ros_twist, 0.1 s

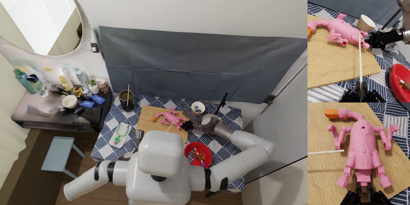R 441 -162 45, 35 53 -78, 83 -56 -1, 15. L 298 1 76, 66 -68 -32, -45 -70 56, 4. Camera -181 10 1243, 56 4 -83, 7 -100 0

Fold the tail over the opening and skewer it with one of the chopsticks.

right_twist: {linear: {x: 0.009, y: 0.018, z: 0.030}, angular: {x: -0.79, y: 0.55, z: -0.02}}
right_gripper: {position: 0.000}
left_twist: {linear: {x: -0.075, y: 0.000, z: -0.051}, angular: {x: -0.04, y: 0.23, z: -0.11}}
left_gripper: {position: 0.000}
